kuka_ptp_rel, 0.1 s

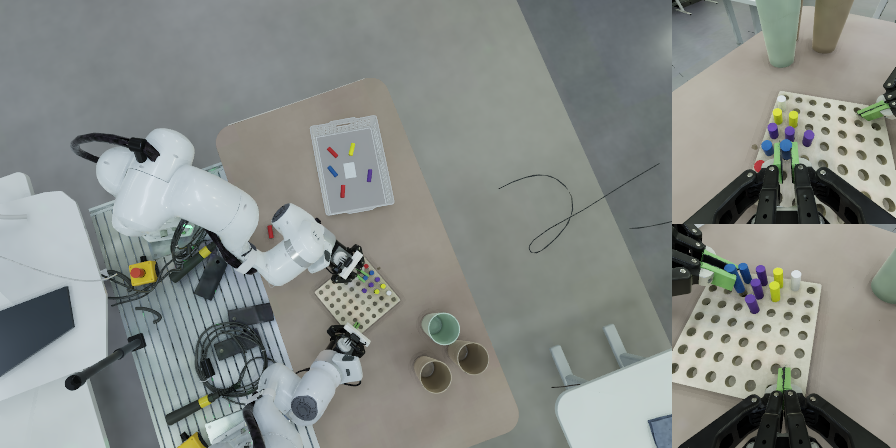R joints 17 1 16 -166 2 205 0, 421 -151 30, 55 34 -76, 53 -85 0, 0. L joints -31 14 -11 -124 -138 165 151, 494 -17 56, 46 -68 -57, -82 -57 1, 12. Camera 406 -19 1437, 5 13 -99, 94 -35 0

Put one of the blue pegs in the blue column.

L: PTP_REL {A1 -0.03, A2 0.38, A3 0.11, A4 0.04, A5 -0.55, A6 -0.27, A7 0.66}
L: GRIP(0.0)
